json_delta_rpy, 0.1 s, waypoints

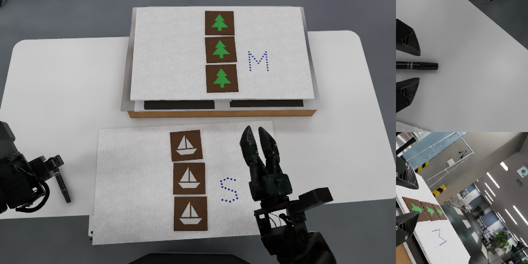R 435 -154 187, 98 20 1, 17 -80 -57, 37. L 368 384 70, 37 22 -90, 51 -86 0, 37. Camera 168 -16 867, 36 0 -93, 1 -100 1

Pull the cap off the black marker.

{"right": {"position": {"x": -0.5, "y": 0.6, "z": -0.5}, "rotation": {"roll": 0.5, "pitch": 0.6, "yaw": 0.1}}, "left": {"position": {"x": 6.3, "y": 4.8, "z": -17.9}, "rotation": {"roll": -0.4, "pitch": 0.2, "yaw": -0.1}, "grip": 0.40}}
